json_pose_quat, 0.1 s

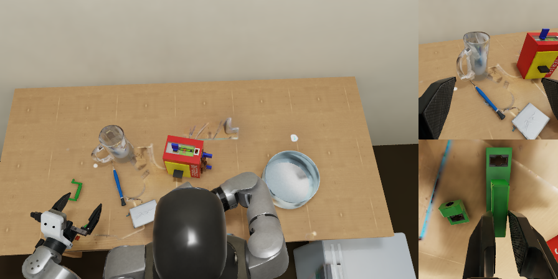R 161 20 42, 1 -2 -100, 88 47 0, 13. L 162 276 203, 89 -37 -26, -37 -93 6, 82. Camera -42 -15 1046, 39 -3 -92, -4 -100 1
{"right": {"position": [0.161, 0.020, 0.042], "rotation": [0.008, 0.512, 0.859, -0.006], "gripper": 0.013}, "left": {"position": [0.162, 0.276, 0.203], "rotation": [0.139, 0.783, -0.130, 0.592], "gripper": 0.082}}

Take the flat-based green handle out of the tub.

{"right": {"position": [0.161, 0.020, 0.038], "rotation": [0.004, 0.510, 0.860, -0.004], "gripper": 0.000}}
